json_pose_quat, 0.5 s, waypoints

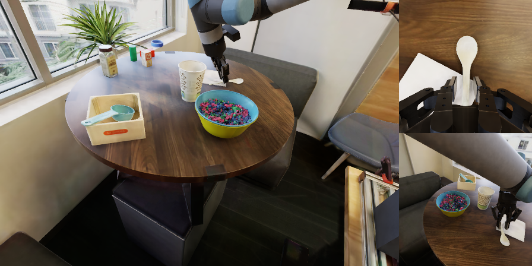R 687 -170 31, -27 -32 -91, -76 65 0, 26. Camera 411 524 378, 34 -67 -65, -85 -51 9
{"arm": {"position": [0.687, -0.170, 0.031], "rotation": [0.197, 0.410, -0.886, 0.091], "gripper": 0.026}}

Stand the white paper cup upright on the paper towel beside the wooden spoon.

{"arm": {"position": [0.694, -0.150, 0.115], "rotation": [0.220, 0.426, -0.870, 0.114], "gripper": 0.066}}
